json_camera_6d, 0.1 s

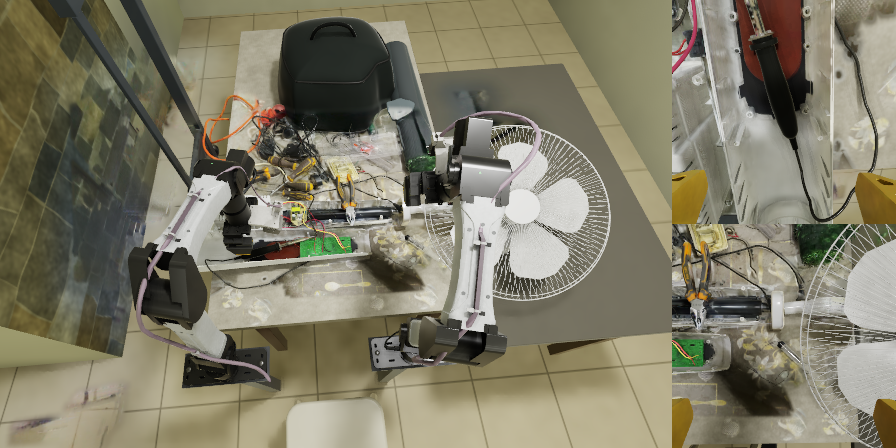R 213 -70 764, -1 -1 100, 100 -8 1, 94. L -224 24 918, 2 50 87, 2 87 -50, 78. Camera 967, -2 -46 -89
{"right": {"position": [0.213, -0.070, 0.764], "rotation": [-0.075, -0.997, -0.015, 0.997, -0.075, 0.006], "gripper": 0.094}, "left": {"position": [-0.224, 0.024, 0.918], "rotation": [1.000, -0.022, -0.005, 0.016, 0.865, -0.501], "gripper": 0.078}}

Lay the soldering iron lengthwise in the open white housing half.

{"right": {"position": [0.213, -0.071, 0.764], "rotation": [-0.075, -0.997, -0.016, 0.997, -0.075, 0.006], "gripper": 0.094}, "left": {"position": [-0.224, 0.017, 0.911], "rotation": [1.000, -0.030, -0.003, 0.025, 0.880, -0.473], "gripper": 0.079}}
